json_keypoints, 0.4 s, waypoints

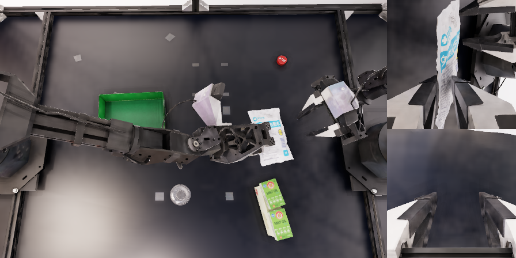R 61 -268 53, -21 54 -82, 93 36 0, 41. L 15 -154 95, 23 -79 -57, 5 -58 82, 11. Camera -131 -4 693, 27 1 -96, 0 -100 -1
{"right": {"points": [85.6, -332.4, 151.6, 32.4, -278.8, 53.5, 88.9, -257.0, 53.5]}, "left": {"points": [-12.6, -59.0, 163.4, 15.4, -162.5, 107.3, 13.8, -144.9, 82.4]}}

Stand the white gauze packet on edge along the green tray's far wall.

{"right": {"points": [85.4, -332.3, 151.7, 32.5, -278.7, 53.5, 88.7, -257.0, 53.5]}, "left": {"points": [42.6, 21.9, 203.3, 38.9, -81.8, 141.9, 47.6, -68.3, 123.3]}}
